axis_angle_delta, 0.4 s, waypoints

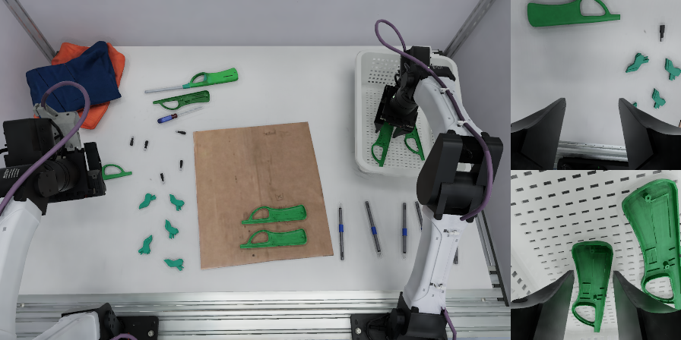R 493 -358 19, 22 -8 -97, -33 -94 0, 44. L 277 347 151, 48 5 -88, 12 -99 1, 54. Camera 10 10 870, 39 -2 -92, -1 -100 1

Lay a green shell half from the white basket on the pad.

right position: -0.2 -0.1 0.1; rotation: 0.03 0.75 -0.66 0.8; gripper: 3.6
left position: 0.0 0.0 0.0; rotation: 0.03 0.90 -0.43 0.1; gripper: 5.4
